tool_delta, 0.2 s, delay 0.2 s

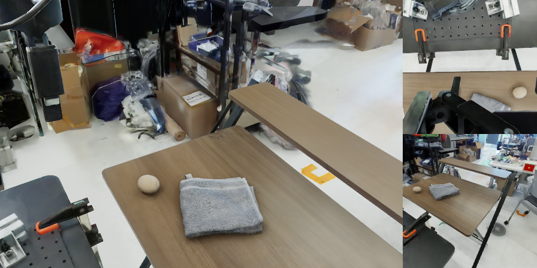R -216 254 451, -5 100 -3, -50 0 87, 88. Camera 625, 0 55 83, 100 0 0

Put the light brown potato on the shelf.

R468534546498494491500
